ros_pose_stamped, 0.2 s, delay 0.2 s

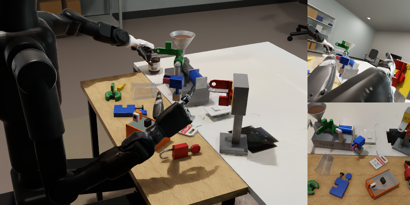R 403 -187 222, 53 78 32, 70 -62 35, 97, tips 18 62 173, 19 170 183, 6 91 124, -9 97 116, -31 110 118. L 611 403 55, 33 -55 -77, 86 52 0, 54, tips -13 86 164, -13 158 170, -3 111 116, 11 112 111, 34 113 109. Camera -107 -1126 768, 37 79 -48, 91 -42 0
right_pose: {position: {x: 0.4034, y: -0.1867, z: 0.2216}, orientation: {x: -0.456, y: -0.365, z: -0.776, w: 0.239}}
right_gripper: {position: 0.0969}
right_thumb: {thumb_x: 0.0177, thumb_y: 0.0619, thumb_z: 0.1733}
right_index: {index_x: 0.0190, index_y: 0.1703, index_z: 0.1830}
right_middle: {middle_x: 0.0062, middle_y: 0.0914, middle_z: 0.1239}
right_ring: {ring_x: -0.0085, ring_y: 0.0968, ring_z: 0.1162}
right_little: {little_x: -0.0305, little_y: 0.1104, little_z: 0.1183}
left_pose: {position: {x: 0.6108, y: 0.4027, z: 0.0549}, orientation: {x: 0.463, y: 0.819, z: -0.168, w: 0.294}}
left_gripper: {position: 0.0543}
left_thumb: {thumb_x: -0.0134, thumb_y: 0.0860, thumb_z: 0.1644}
left_index: {index_x: -0.0128, index_y: 0.1581, index_z: 0.1704}
left_middle: {middle_x: -0.0033, middle_y: 0.1105, middle_z: 0.1158}
left_ring: {ring_x: 0.0109, ring_y: 0.1120, ring_z: 0.1109}
left_little: {little_x: 0.0345, little_y: 0.1135, little_z: 0.1093}

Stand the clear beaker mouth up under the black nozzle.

right_gripper: {position: 0.0970}
right_thumb: {thumb_x: 0.0177, thumb_y: 0.0618, thumb_z: 0.1733}
left_pose: {position: {x: 0.6107, y: 0.4010, z: 0.0546}, orientation: {x: 0.463, y: 0.819, z: -0.167, w: 0.296}}
left_gripper: {position: 0.0831}
left_thumb: {thumb_x: -0.0145, thumb_y: 0.0771, thumb_z: 0.1645}
left_index: {index_x: -0.0141, index_y: 0.1695, index_z: 0.1687}
